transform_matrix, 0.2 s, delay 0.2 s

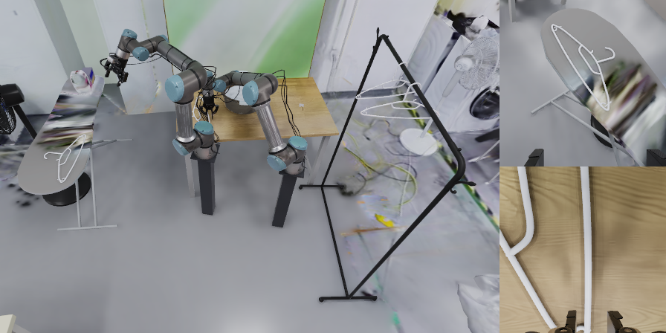R 273 327 63, -24 -10 -97, 34 -94 1, 30. L 76 862 394, -33 41 -85, 37 88 28, 87. Camera -1387 -127 1539, 65 5 -76, 16 -98 7
right matrix: 0.910 0.342 -0.236 0.273 0.328 -0.940 -0.097 0.327 -0.255 0.011 -0.967 0.063; gripper: 0.030
left matrix: -0.865 0.374 -0.334 0.076 0.225 0.885 0.407 0.862 0.448 0.277 -0.850 0.394; gripper: 0.087

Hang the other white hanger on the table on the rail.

right matrix: 0.908 0.342 -0.243 0.268 0.330 -0.940 -0.089 0.325 -0.259 0.001 -0.966 0.045
left matrix: -0.865 0.374 -0.334 0.076 0.226 0.885 0.408 0.862 0.448 0.277 -0.850 0.394
